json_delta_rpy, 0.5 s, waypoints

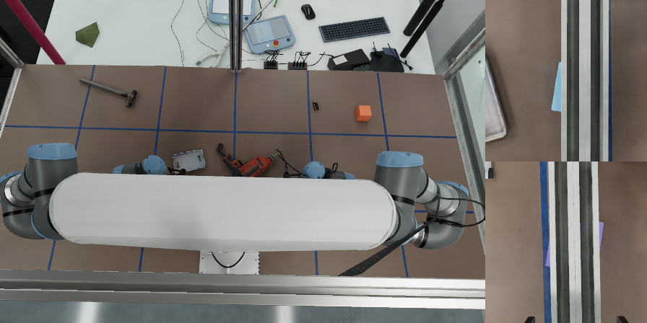R 245 -314 104, 0 0 -100, 100 -2 0, 75. L 256 283 105, 0 0 -100, -100 2 0, 75. Camera -187 -30 1598, 36 -1 -93, 1 -100 2

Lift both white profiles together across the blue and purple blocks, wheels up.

{"right": {"position": {"x": 0.0, "y": -0.3, "z": 41.3}, "rotation": {"roll": -0.2, "pitch": 0.2, "yaw": -0.5}}, "left": {"position": {"x": -1.1, "y": 0.8, "z": 40.5}, "rotation": {"roll": 0.1, "pitch": 0.3, "yaw": 0.0}}}
